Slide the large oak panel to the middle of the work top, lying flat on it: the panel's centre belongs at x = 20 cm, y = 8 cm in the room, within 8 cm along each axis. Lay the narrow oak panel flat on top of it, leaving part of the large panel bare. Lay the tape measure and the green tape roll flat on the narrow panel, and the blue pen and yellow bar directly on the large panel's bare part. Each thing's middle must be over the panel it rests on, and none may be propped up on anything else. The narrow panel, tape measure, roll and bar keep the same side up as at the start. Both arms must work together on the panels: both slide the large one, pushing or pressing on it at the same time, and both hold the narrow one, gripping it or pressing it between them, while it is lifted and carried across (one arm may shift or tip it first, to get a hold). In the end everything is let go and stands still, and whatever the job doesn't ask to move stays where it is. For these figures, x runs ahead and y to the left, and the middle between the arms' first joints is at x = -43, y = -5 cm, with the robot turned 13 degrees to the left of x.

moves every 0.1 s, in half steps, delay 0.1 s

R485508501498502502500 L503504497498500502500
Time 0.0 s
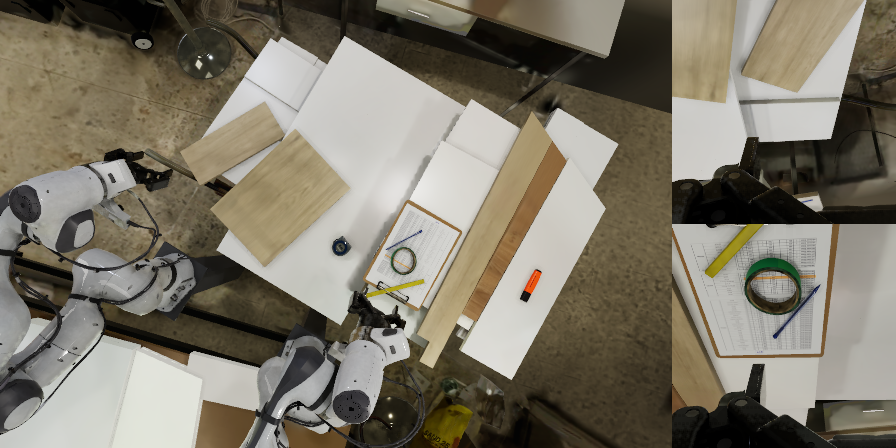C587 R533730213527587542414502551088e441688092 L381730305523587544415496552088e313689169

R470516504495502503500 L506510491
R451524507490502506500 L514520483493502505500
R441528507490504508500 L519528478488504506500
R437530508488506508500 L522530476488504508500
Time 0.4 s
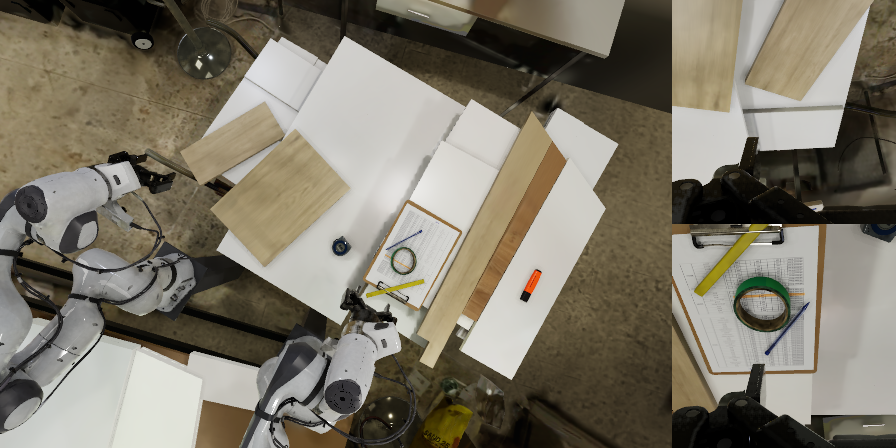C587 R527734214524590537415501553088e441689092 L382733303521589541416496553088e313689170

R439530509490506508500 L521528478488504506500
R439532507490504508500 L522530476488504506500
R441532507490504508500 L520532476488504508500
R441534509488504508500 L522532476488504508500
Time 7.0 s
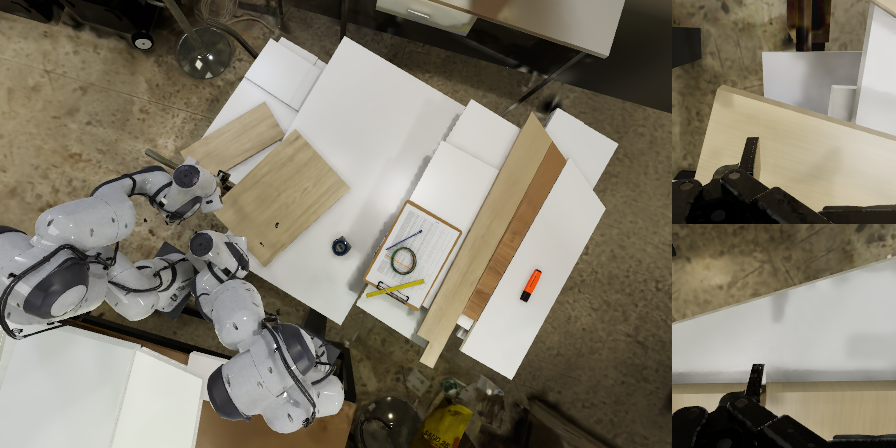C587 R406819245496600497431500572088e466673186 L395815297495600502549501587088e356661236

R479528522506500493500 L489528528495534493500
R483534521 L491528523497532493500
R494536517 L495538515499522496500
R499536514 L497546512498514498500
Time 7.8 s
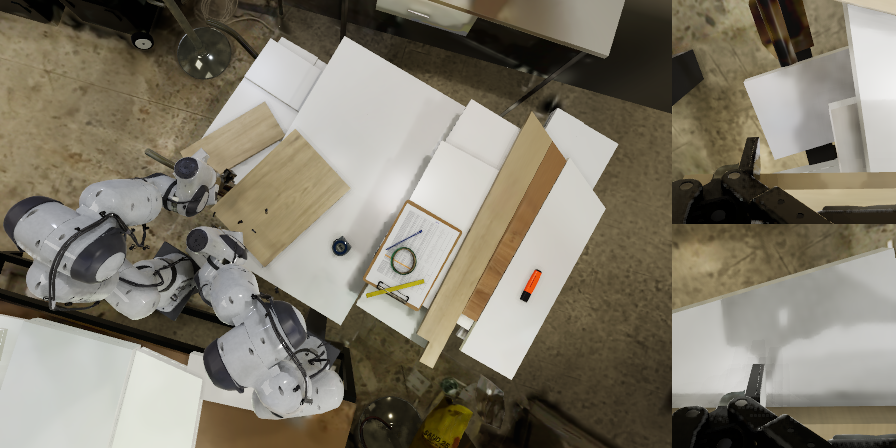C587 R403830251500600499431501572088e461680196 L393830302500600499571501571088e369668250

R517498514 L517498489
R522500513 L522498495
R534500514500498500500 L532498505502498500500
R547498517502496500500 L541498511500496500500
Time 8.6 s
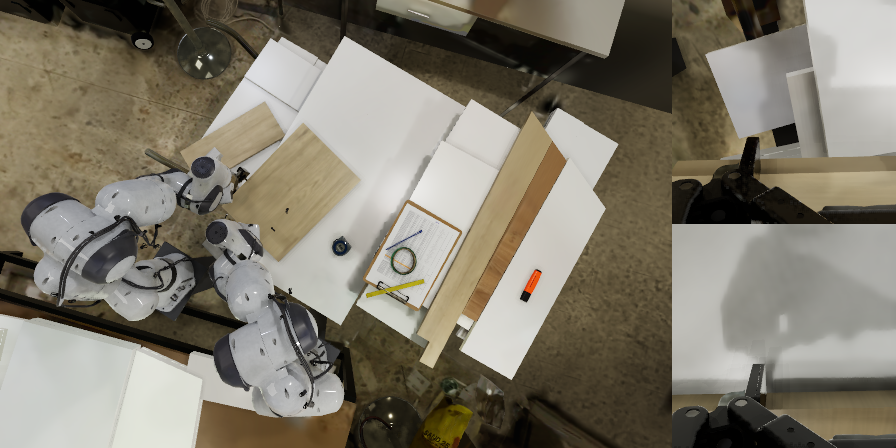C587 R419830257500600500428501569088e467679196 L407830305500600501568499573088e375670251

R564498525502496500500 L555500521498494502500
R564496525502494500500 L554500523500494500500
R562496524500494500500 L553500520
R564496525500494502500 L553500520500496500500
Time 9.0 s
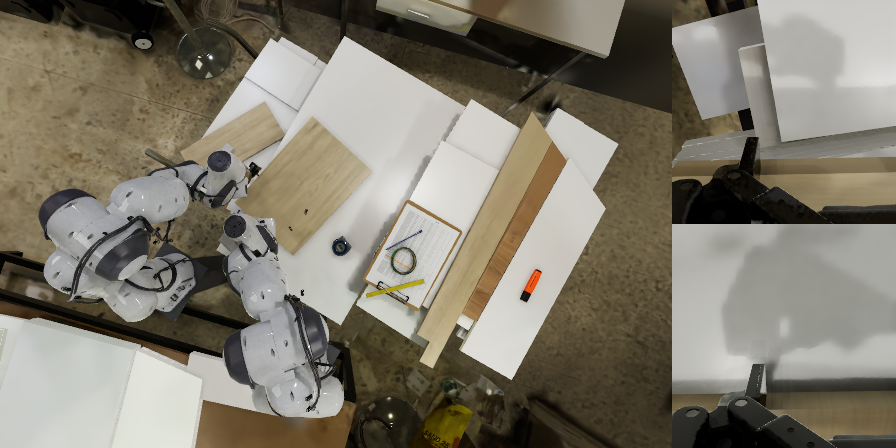C587 R432830262501600500425501566088e472679196 L419830309500600500565500576088e380673253

R564496527 L552500522498494502500
R563498529500494500500 L554500525500494502500
R555498527 L548500523
R550500526500496500500 L545500520500496500500
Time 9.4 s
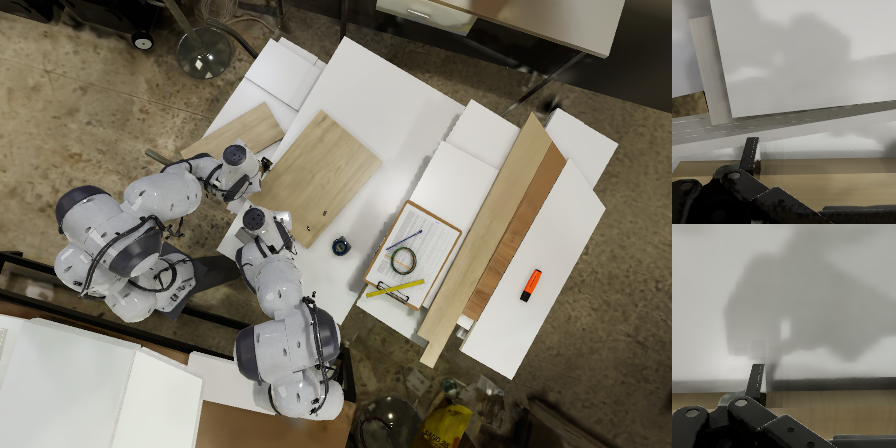C587 R445830267500600499423501563088e478679197 L430830313500600500562500578088e384676255

R533500518 L527500514
R522500513 L518500510
R500490498 L498492510
R489480487 L485482513
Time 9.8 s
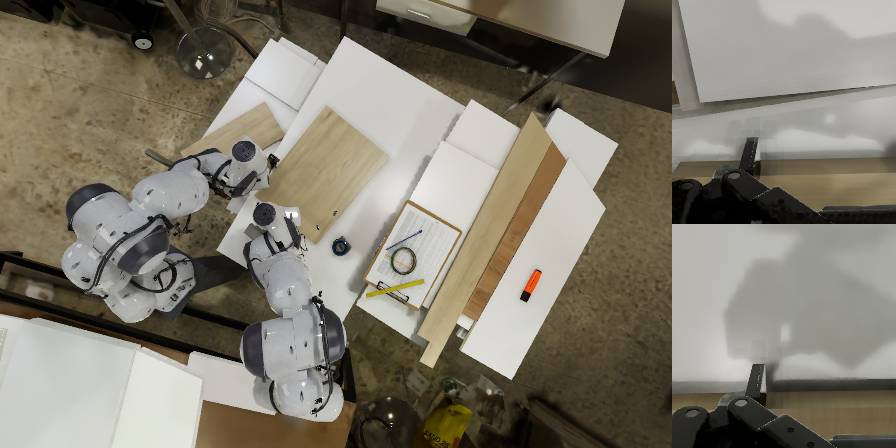C587 R451830269500600499422501562088e480679196 L435830316500600500561500579088e386678256

R484450480 L478450516
R484426478 L479424512
R493432486 L487430505
R494454490 L487456501
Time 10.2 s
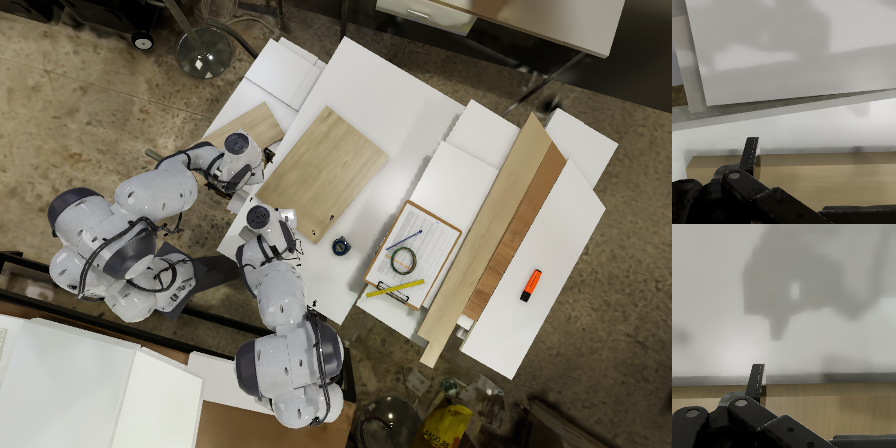C587 R449820267501600500422501562088e479674190 L432819319501600500561500579088e381674253

R495488495 L492490500
R498496498 L496496499
L496496499
L496496499
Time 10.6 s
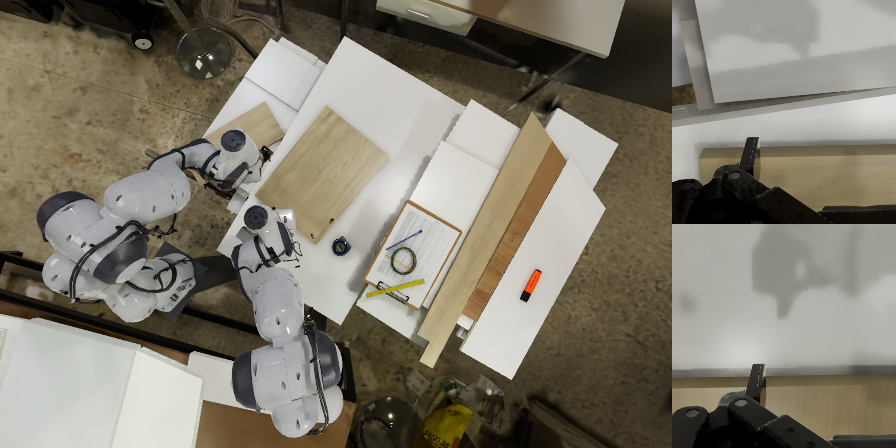C587 R449816266500600499422501562088e478671186 L432816319501600500561500579088e379672252

L496496499
L496498499
hold
hold
hold
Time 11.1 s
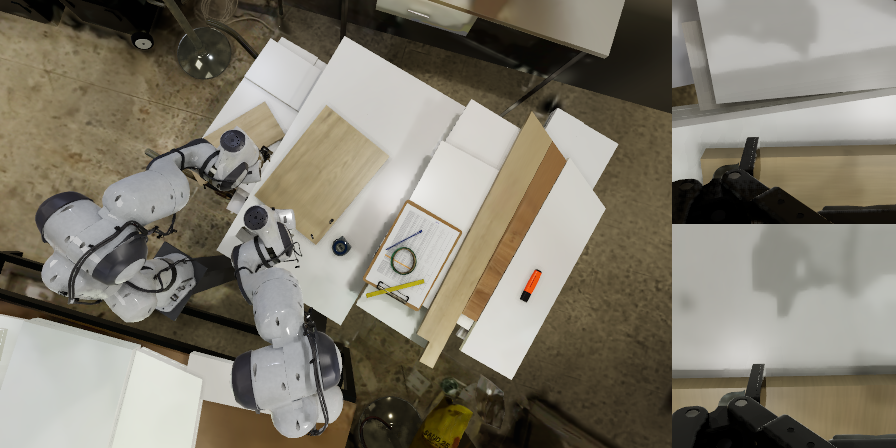C587 R448816266500600499422500562088e478671186 L431816319500600500561500579088e378672251

hold
R498500502 L484500507
R498500502 L469502511500502500500
R493502505502502502500 L449504519500506500490
R490502506502506502500 L439504523500508500490
R486504507500508502500 L437504525500508500486
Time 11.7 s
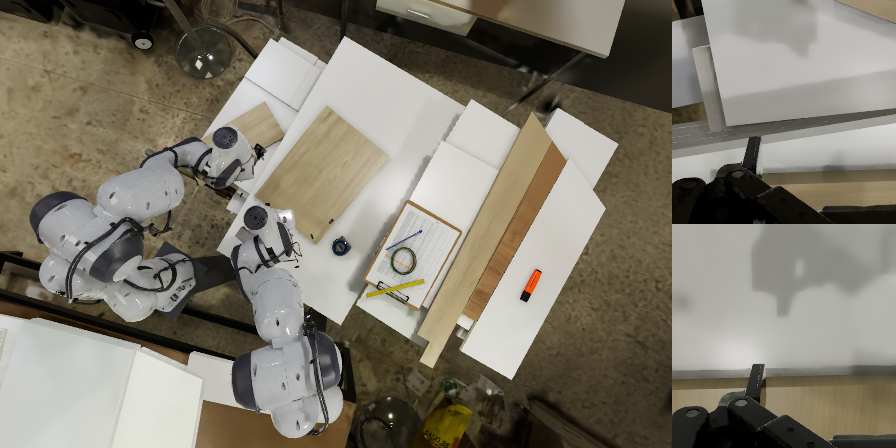C587 R448816266499600500423499563088e478671186 L424817322500600500563500578082e376671252

R484504509500510502500 L437504525500508500494
R478504514499512504500 L439504523500508498488
R478504514499514504500 L437506523500508498493
R476506515499514504500 L437504523500508498488
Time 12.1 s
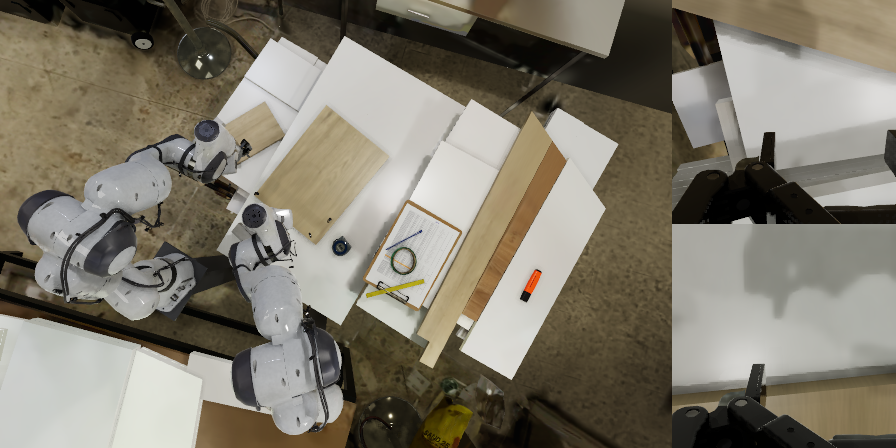C587 R444816268497600500428498569088e478672187 L410817327500600499567501574067e372670254

R477506513499514504500 L439504523500508500494
R478504514499514504500 L441504524500508500489
R478504516499514504500 L439506525500508498494
R476504515501514504500 L437506525500508498489
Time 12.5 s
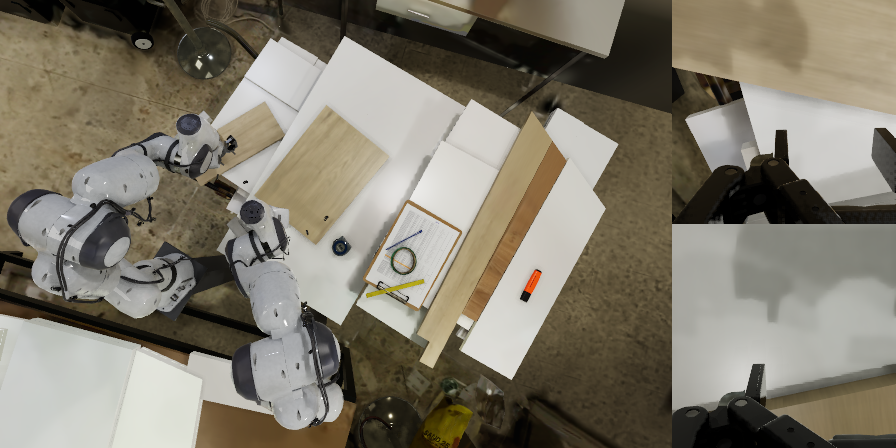C587 R440816271494600500436496576088e477674190 L397818332500600499571501570053e368670256

R476506515501514504500 L437508525500508498494
R478506516501516504500 L441508524500508500488
R476506515499516504500 L441508526500508500493
R476506515499514504500 L438506527500508500488
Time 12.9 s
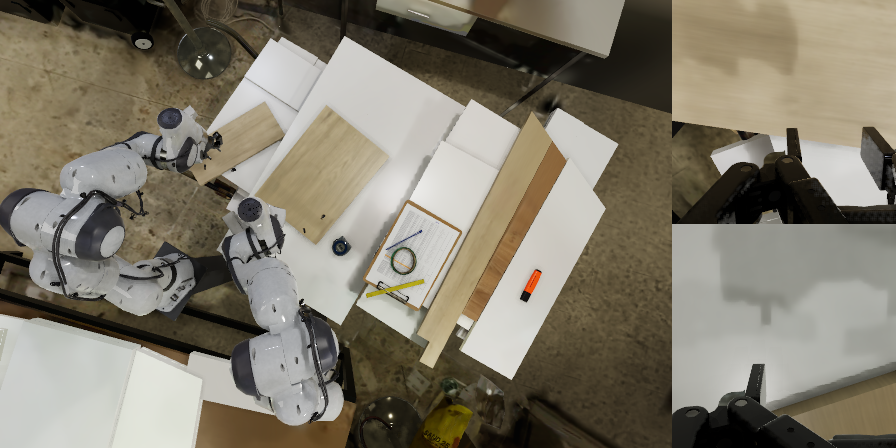C587 R435817273491600501445494583088e477675192 L383819336500600499575501566040e364670258

R476506515501514504500 L438506529500508498494
R478506516501514504500 L438508527500508498489
R477506513501514504500 L441508526500508500494
R476506515501514504500 L441508526500508500487
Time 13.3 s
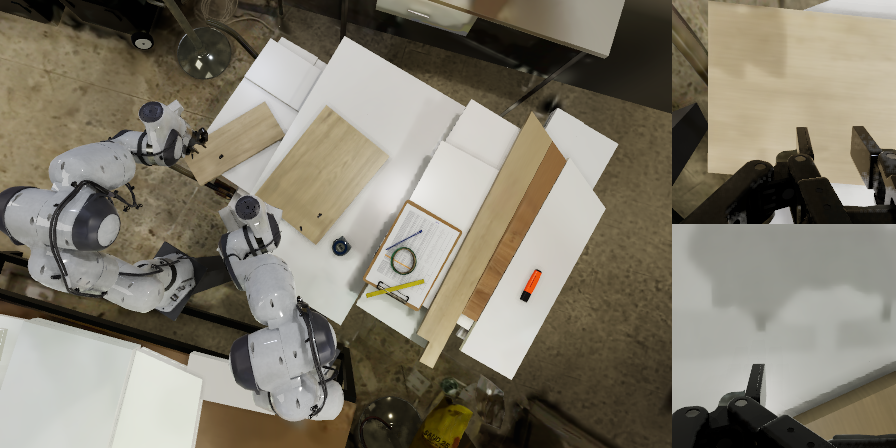C587 R430818276487599503454492588088e475677194 L370820341500600500579500562028e361671261

R478504516501514504500 L438508527500508500492
R481506512502512502500 L437508527500506500487
R485504511502510502500 L443506526500506498494
R490504508502506500500 L467504517500506498495
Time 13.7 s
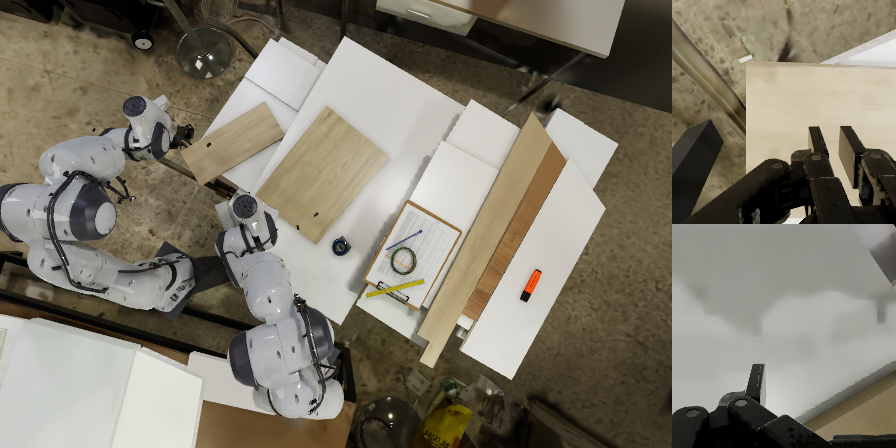C587 R426818278485599505463490592088e474678196 L357821346499600500582501558013e357673265

R494504507500504500500 L474506515498504498493
R495504505 L477506513498504500493
R495504503500504500500 L470506516500504500493
R497504503 L475504513
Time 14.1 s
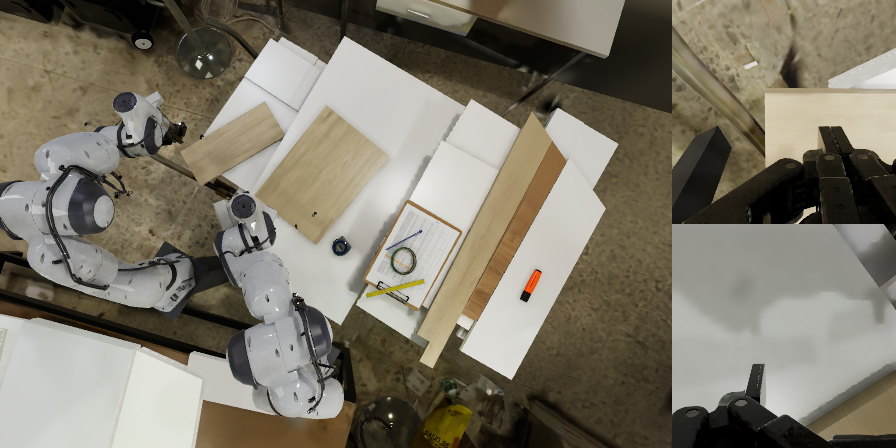C587 R425818279485599506465489593088e474679196 L350822349500600500584500555004e355674267

R497504503 L486504507
R497504503 L490504508e480504508
R497504503 L488504509500502500490e475504509
R497504503 L483504511
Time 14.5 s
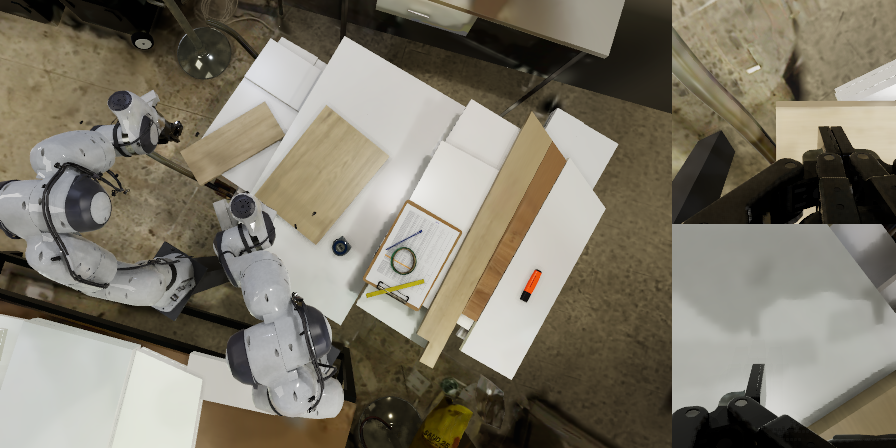C587 R425818280485599506466489594088e473679196 L347822350500600500584500554003e353674268

R498504502500502500500 L488504508500502498497
R498502502 L492504506
L490504508
L494502507
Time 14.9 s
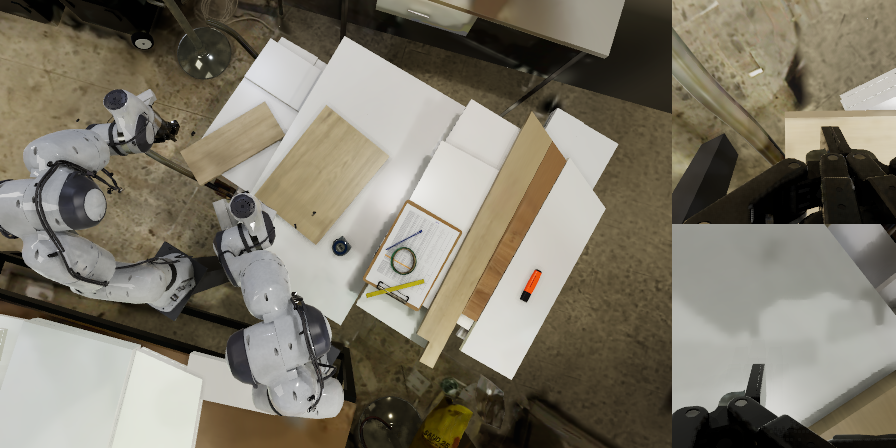C587 R424819280485599506467489594088e473679197 L344822351500600500585500553000e351675269

L503504503
L505502503
hold
hold
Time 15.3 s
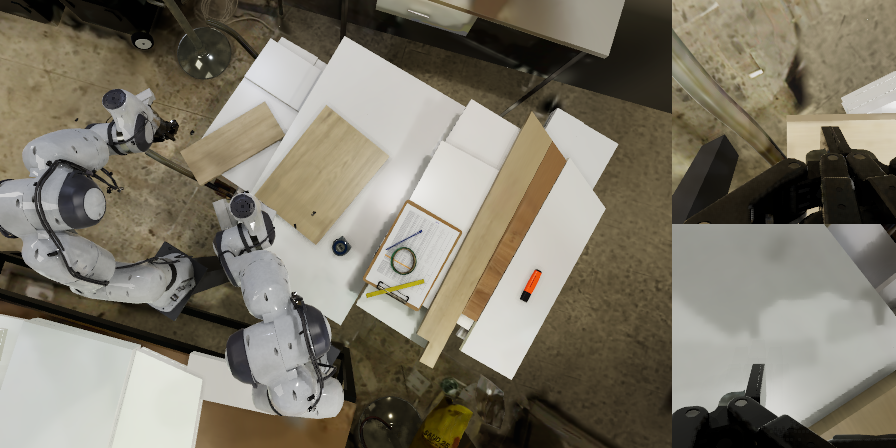C587 R424819280485599506467489594088e473679197 L344822351500600500585500553000e350675269

hold
hold
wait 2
L507512506
L513524513
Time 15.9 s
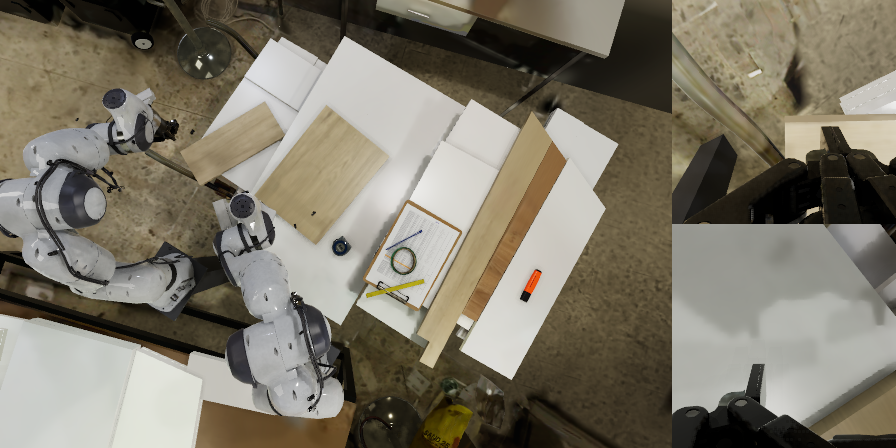C587 R424819280485599506467489594088e473679197 L344822352500600500585500553000e351676270

L525540524
L530546531
L534548532
L532548532e499540543
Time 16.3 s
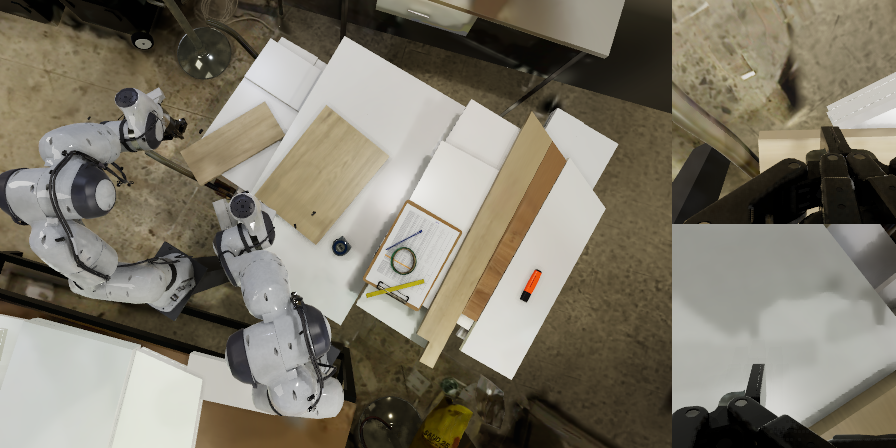C587 R424819280485599506467489594088e473679197 L349830356501600500585500553000e352681277

L526552522e493540539
L519556517
L509548506
L510538502
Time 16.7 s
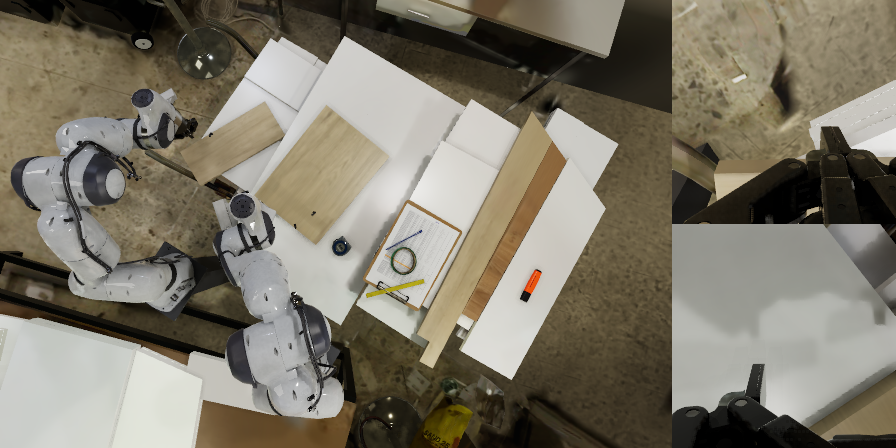C587 R424819280485599506467489594088e473679197 L354842360501600500585500553000e352689284

L506514493
L507502487
L511496480500498502500
L510496476500496502500
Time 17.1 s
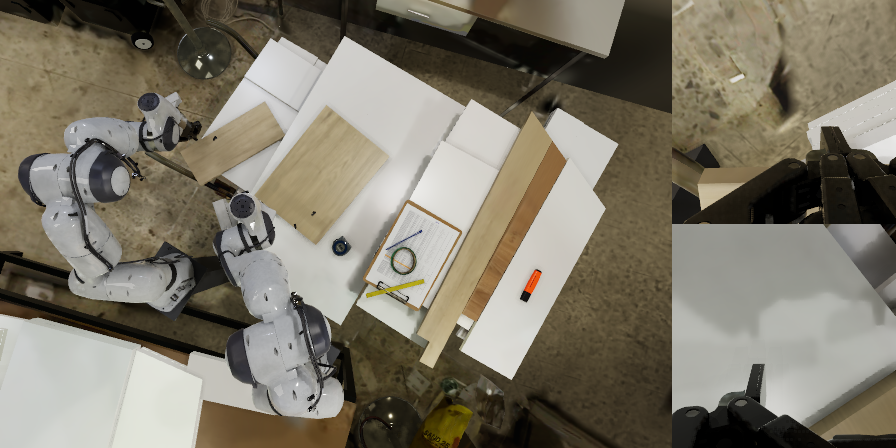C587 R424819280485599506467489594088e473679197 L355845359501600500585500553000e353691286

L509498469502490500500
L509498461502486500500
L516498446500482500500
L521496443500480502500
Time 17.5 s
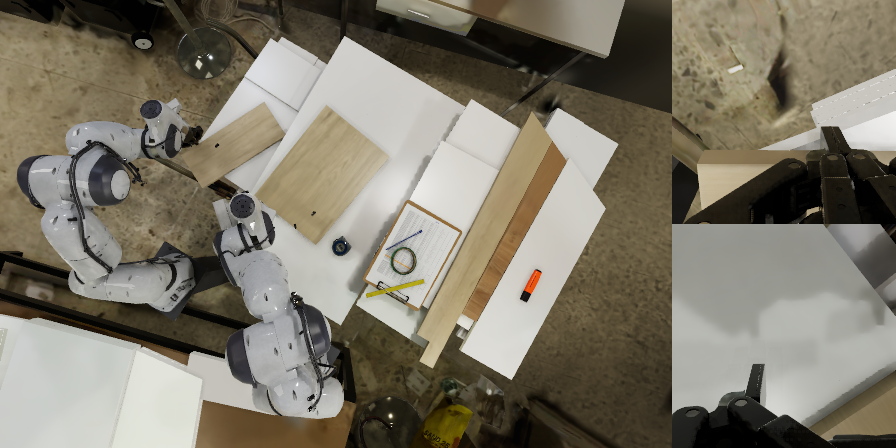C587 R424819280485599506467489594088e473679197 L358845352501600500580500560000e355689284

L523496444500478502500
L523498444500478500500e511480480
L527498445502480500500e509482479
L526496447502480500500
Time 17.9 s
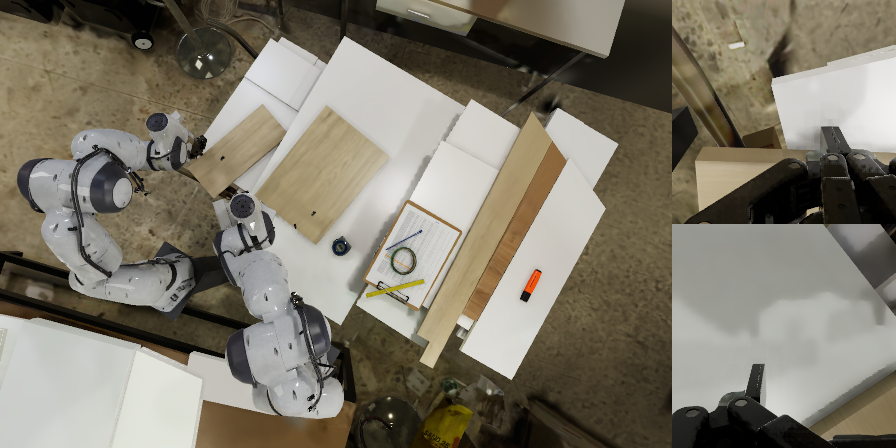C587 R424819280485599506467489594088e473679197 L363845341500600499569500572000e359685280

L530496447500480500500
L534496450500478500500
L531496456502480500500
L528496459502484502500
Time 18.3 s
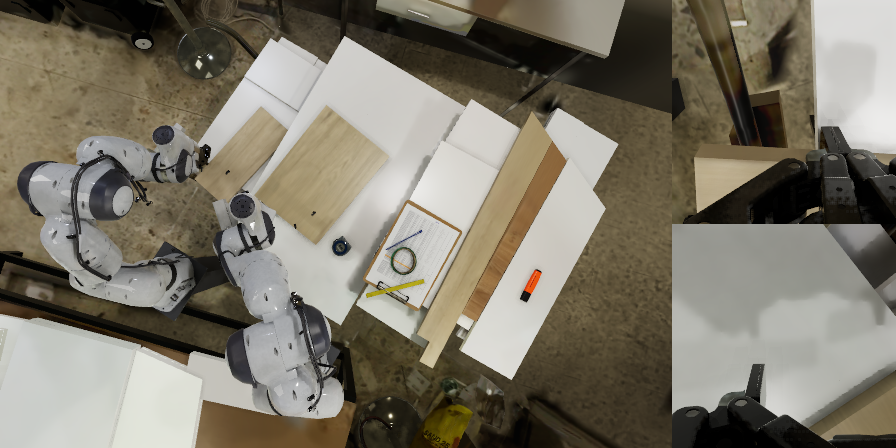C587 R424819280485599506467489594088e473679197 L369845331501600499557500582000e361683277

L518496473500490500500
L511496486500494500500
L494486501
L484476507
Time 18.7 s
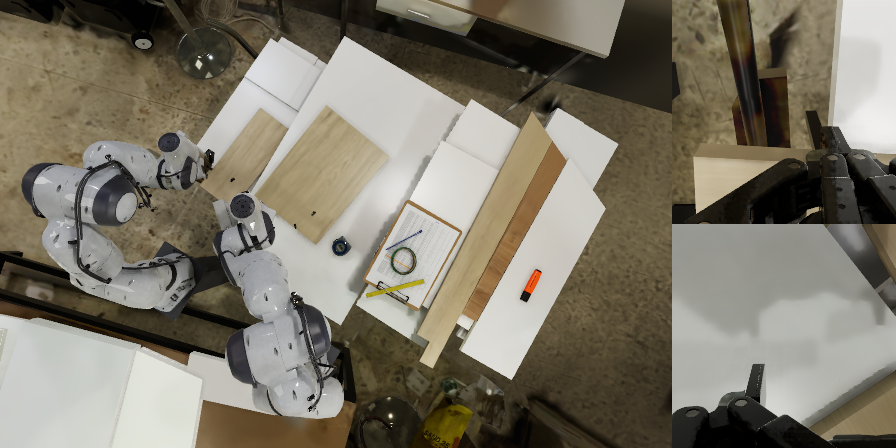C587 R424819280485599506467489594088e473679197 L372845327500600500552500586000e364681274

L484450507
L489436502
L512436509498500502514
L527448518
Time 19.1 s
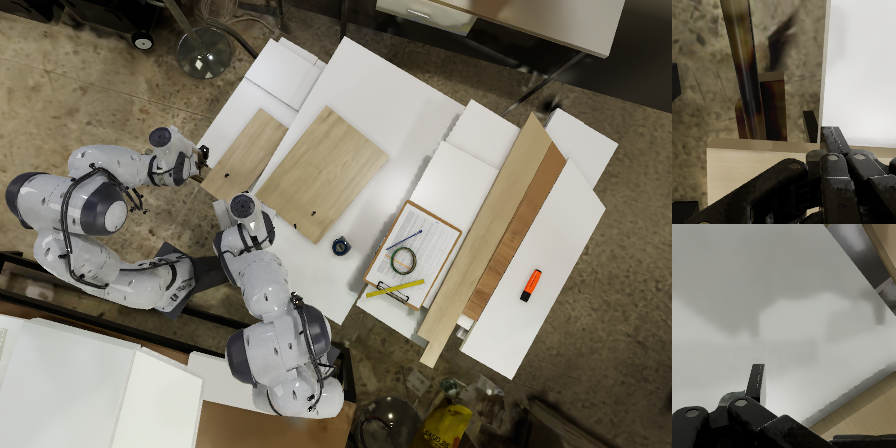C587 R424819280485599506467489594088e473679197 L370835329501600500551500586002e362676269

L542472534495500503509
L545484539495500505500
L546492541495500505506
L548494542495500505508
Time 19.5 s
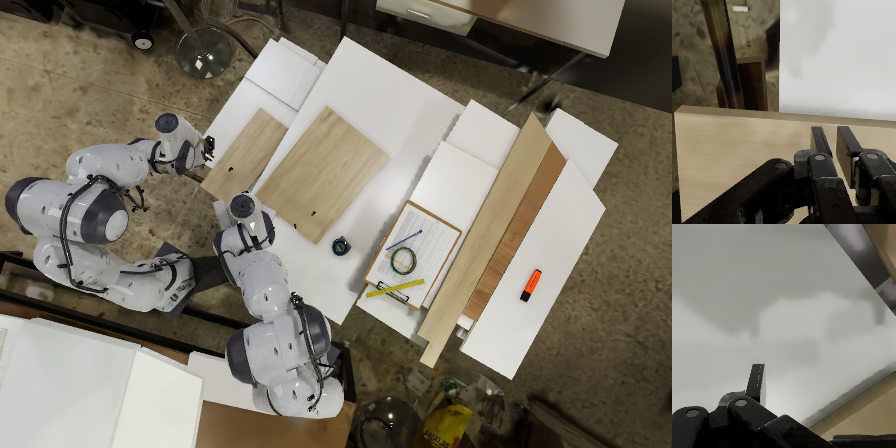C587 R424819280485599506467489594088e473679197 L379829335499600497552503586014e364675266

R493502505502506502500 L546492541495500505514
R486502509501510504500 L546490543495500505508
R470504516502520509500 L546490543495500505513
R460506522503528513500 L546492541495500505507
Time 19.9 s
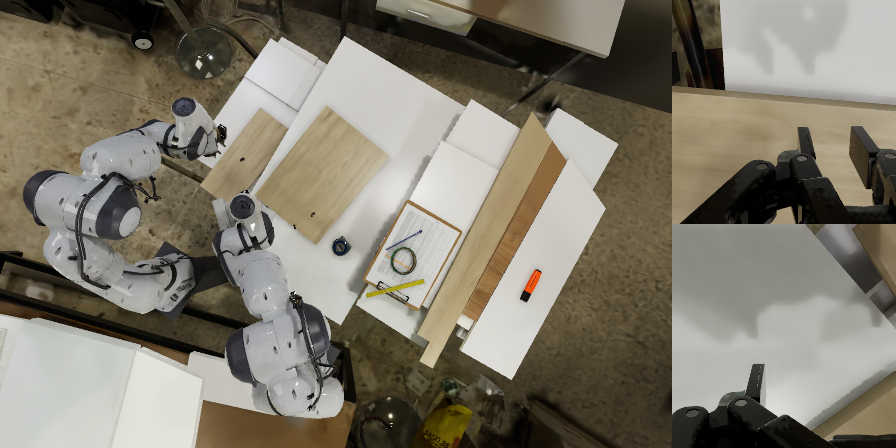C587 R422819281483598508473488596088e472680197 L390827344497600493552507585030e369679269

R453506526503532513500 L546490543495500505514
R453508524503534513500 L548490544495500505508
R453504528506534512500 L548490544495500505540
R451506526508532512500 L548490544495500505540
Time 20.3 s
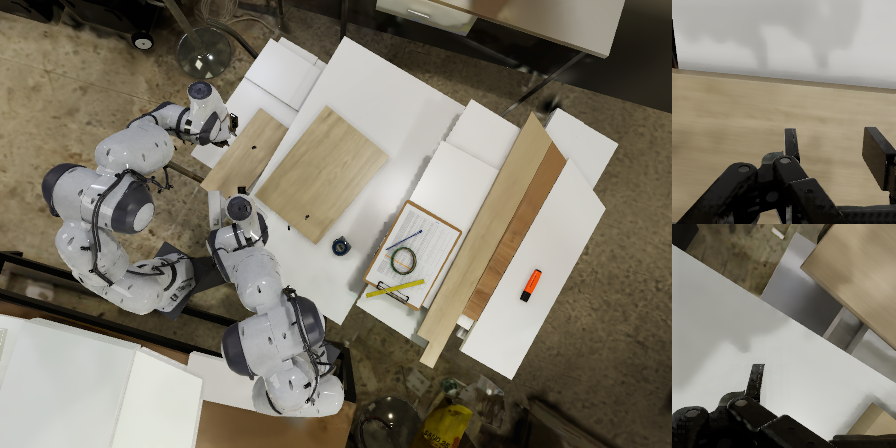C587 R413820286476596515498484599088e469683200 L400825352495599490552512585046e374684273

R453508526508532512500 L548490542495498505540
R453506528508534512500 L548490544495498505530
R455506527508534510500 L548490544495500505521
R451506526510534510500 L548490544495500505511
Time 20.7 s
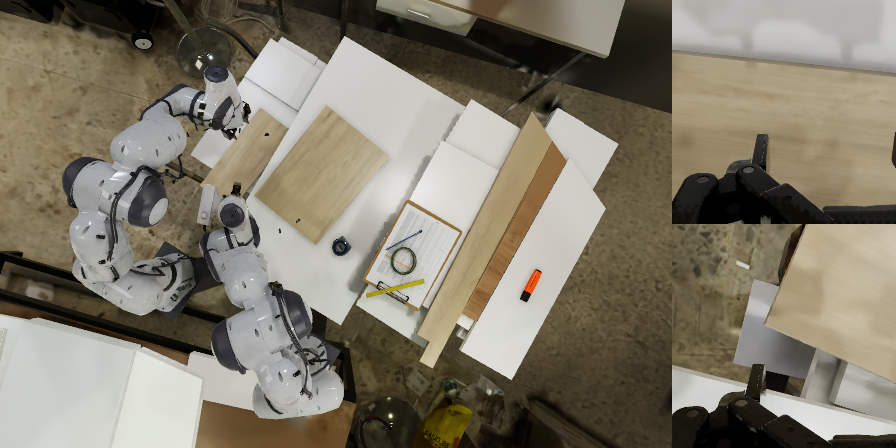C587 R403821291473592527524479595088e461686202 L410823361492599486551516585082e378691278

R451506526510534509500 L548490544495500505500
R457508527511532507500 L544490543495500505500
R471504518507520504500 L526492529
R480502514505514503500 L521494523497500503500
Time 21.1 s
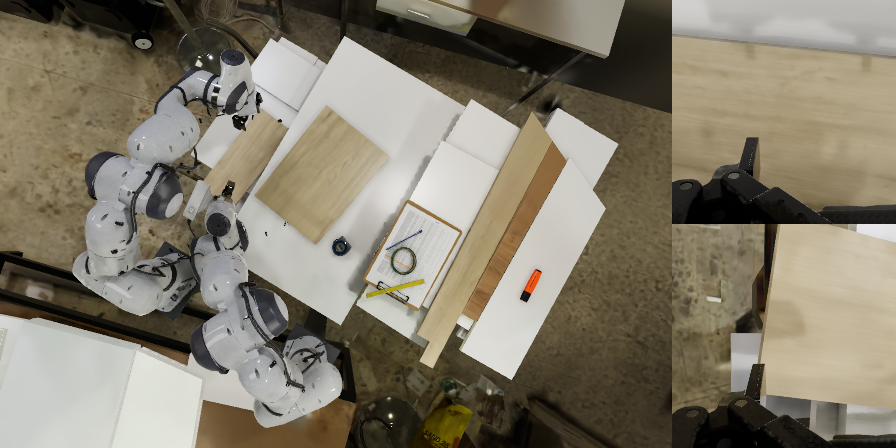C587 R394822296475588540546475585088e448690201 L420822369490598482551520584088e383701283

R490502516503516503500 L520494519
R480502514505516503500 L524494522497500503500
R472506506505512503500 L518496519
R488504506503508503500 L511496515
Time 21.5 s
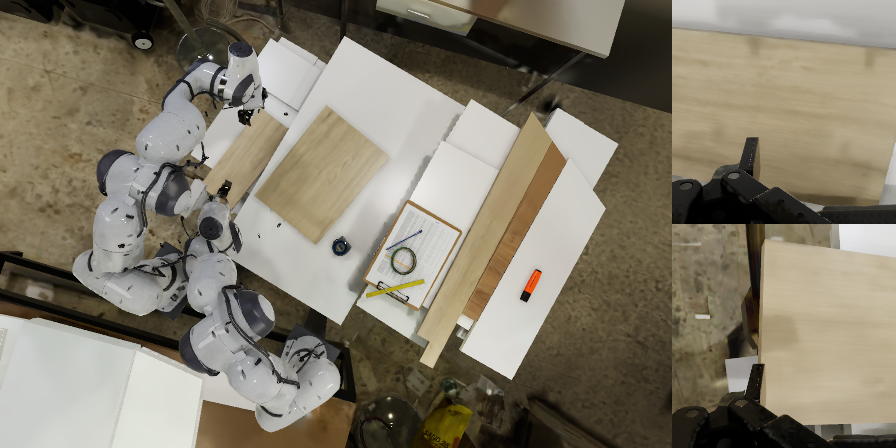C587 R390822298477586545555473579088e441693199 L424821372489597480551523583088e384707286

R498502510502506500500 L509496512
R496500507500506502500 L508496510
R491502502 L510496510499500504500
R491504502500504500500 L510496510
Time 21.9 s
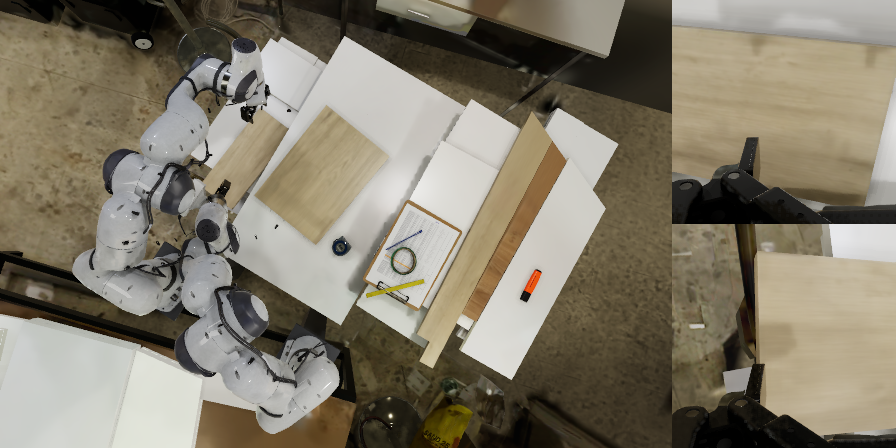C587 R389822300478585548559473576088e438694198 L426820375489597480550523583088e385711287

R495502505502506500500 L510496510
R491502502 L506498508
R496502501 L501498504e494508507
R503502503
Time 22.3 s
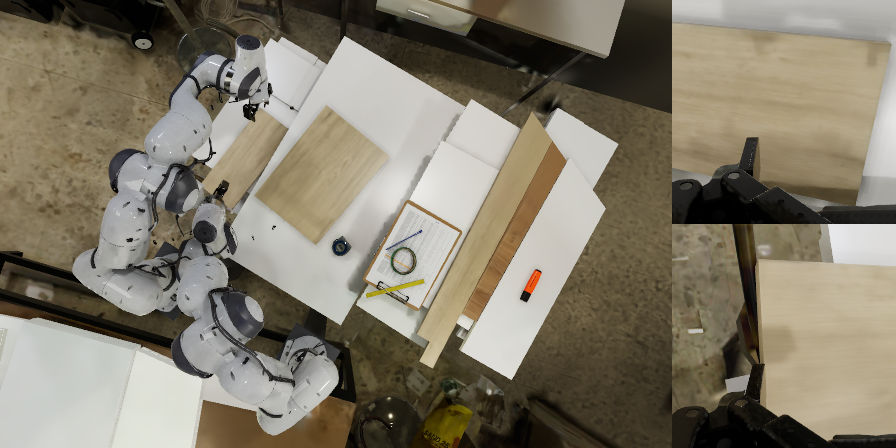C587 R387823300479585549561472574088e435695197 L428820376488597479550524583088e386714289

L498498502
hold
hold
hold
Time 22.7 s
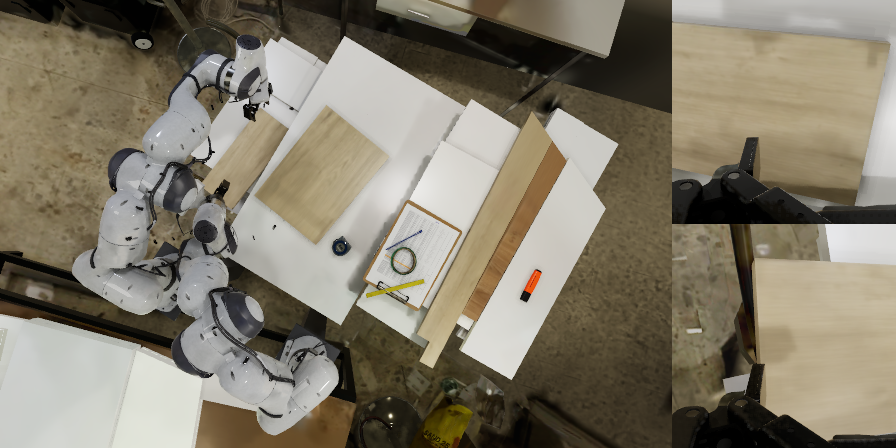C587 R388823300479585549561472574088e435695198 L428820376488597479550524583088e385714289

L496498501
hold
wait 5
L502502502500494500500
L501502506500488498500
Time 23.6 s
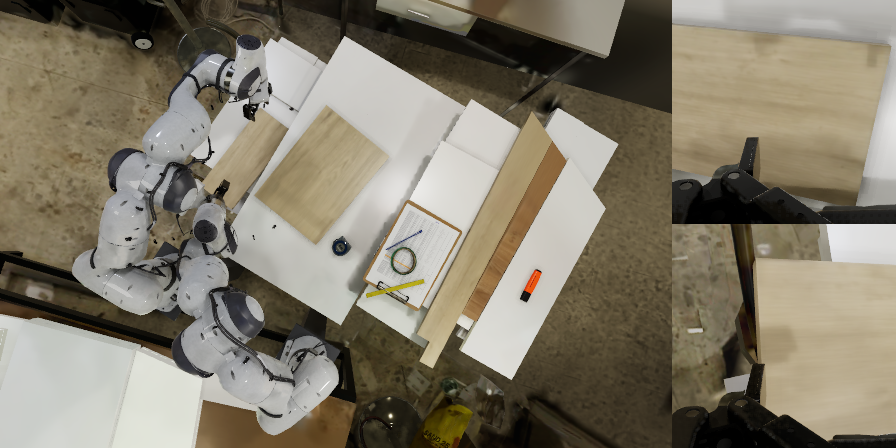C587 R388823300479585549561472574088e435695198 L428820376487597479549524584088e385714289

L504502511503476497489
L503504515505468497490
L505504515505466497484
L505504515505464495492
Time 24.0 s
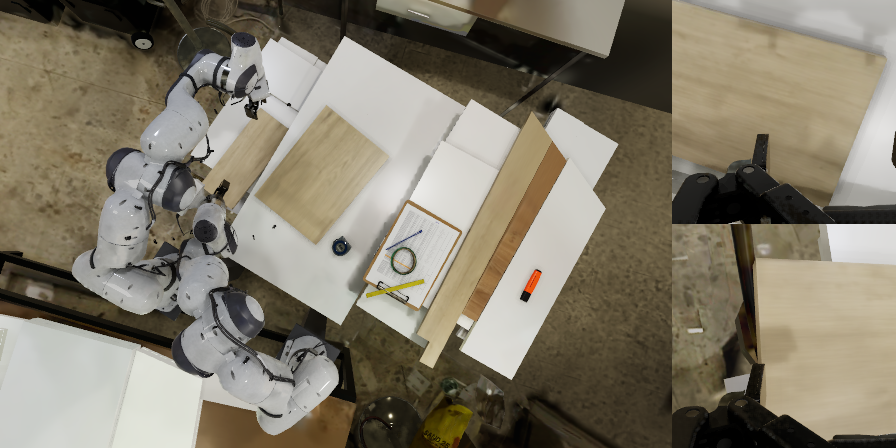C587 R388823300479585549561472574088e435695198 L428820378493598480533521592076e384714290

L504504517505462495485
L500504516505464497492
L503502515507464497486
L505502515507464497492
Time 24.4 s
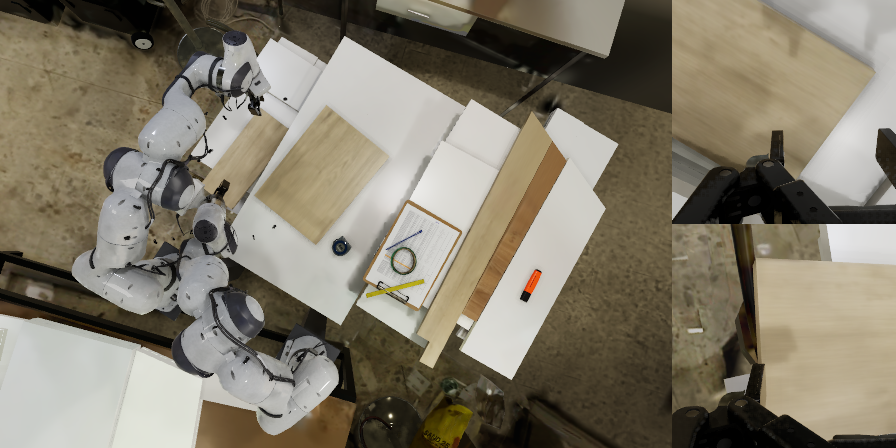C587 R388823300479585549561472574088e435695198 L429821382500599483507517598060e383714290

L503502513506464499484
L503502515506462499490
L504502517508462500484
L503504515506464499492
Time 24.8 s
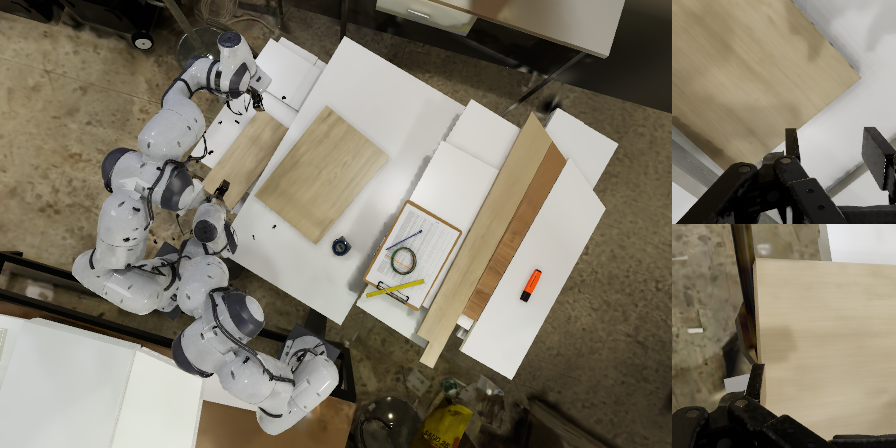C587 R388823300479585549561472574088e435695198 L429821385505599489479512597044e383712289

L503502515506464501485
L503502515506464501492
L502502517508464502486
L503504515506464501491
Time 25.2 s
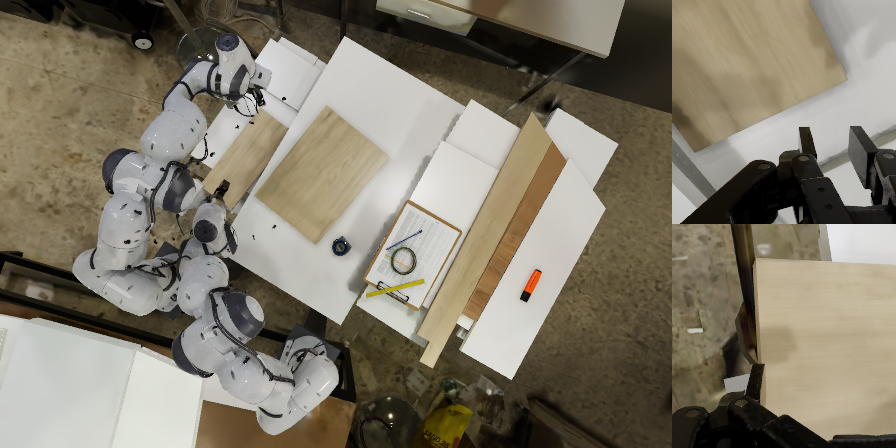C587 R388823300479585549561472574088e435695198 L430821388506600495454508588027e385711288

L503502515505464503486
L502502517505466503492
L503502513504478501494
L503504513504478501492
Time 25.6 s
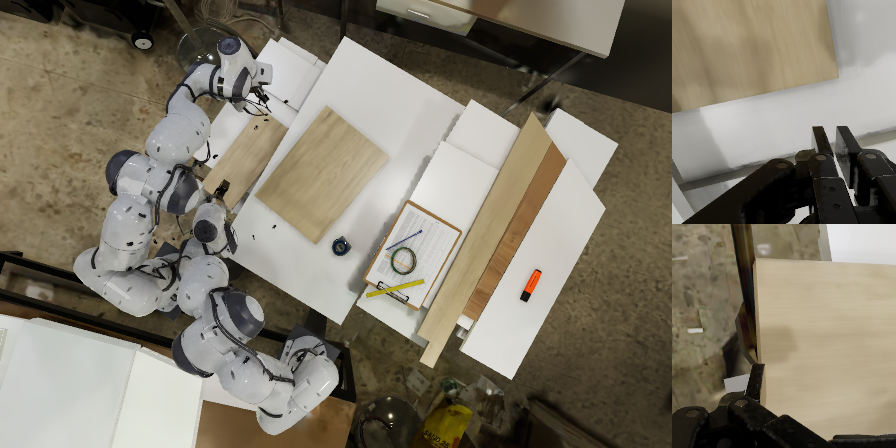C587 R388823300479585549561472574088e435695198 L430822391505600500433503574011e387712287

L500502516505470503492
L504502511503482503494
L505502505502490500500
L500500508502488500500
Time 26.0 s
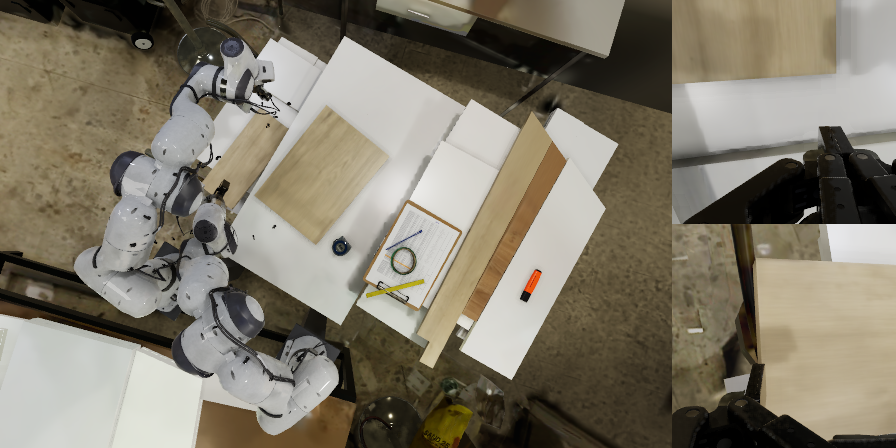C587 R388823300479585549561472574088e435695198 L430822393503600503423501563003e389713286

L498500508502492500500
L505502503500498500490
L502502502
hold
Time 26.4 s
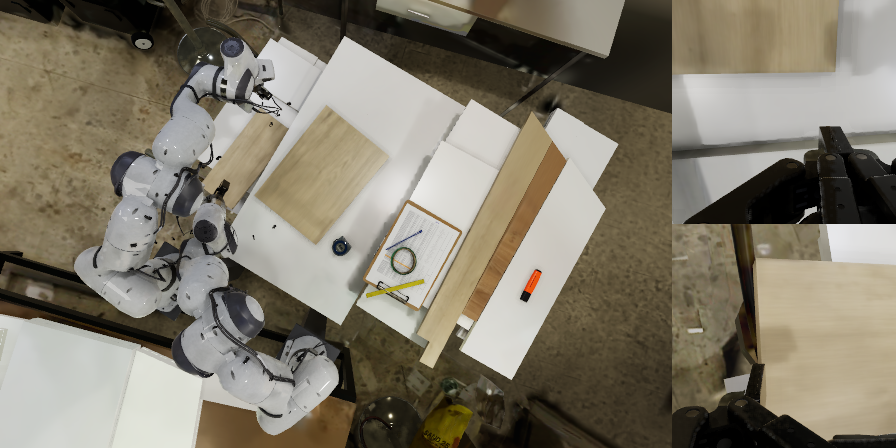C587 R388823300479585549561472574088e435695198 L430822394503600504420500560002e389713286

hold
hold
hold
hold
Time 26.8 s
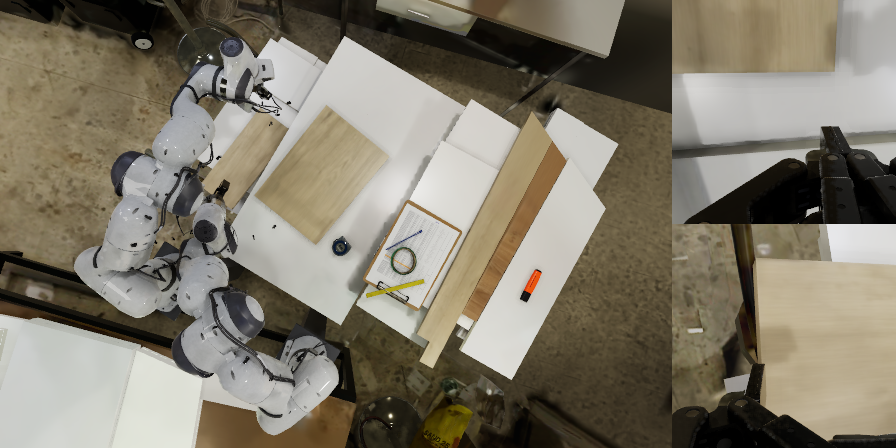C587 R388823300479585549561472574088e435695198 L430822394503600504420500560000e389713287

hold
hold
L502516500
L502534500
L502558500
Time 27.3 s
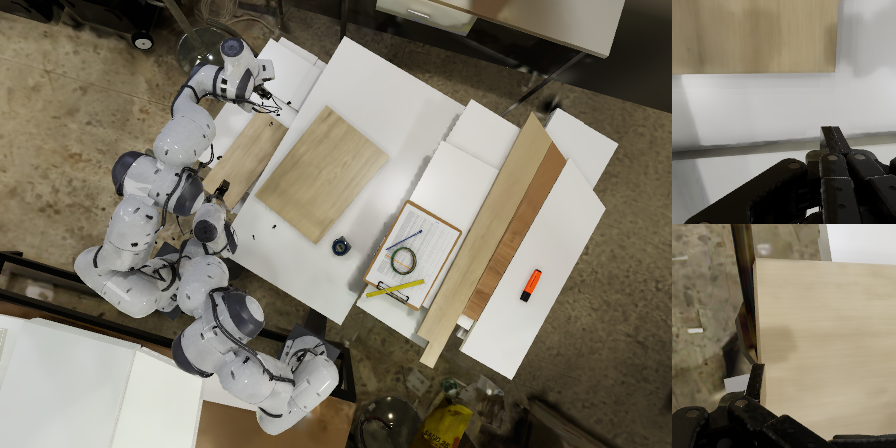C587 R388823300479585549561472574088e435695198 L430824394503600503420500560000e389715287

L502566500
L502568498
L500566498502498498500
L498554498
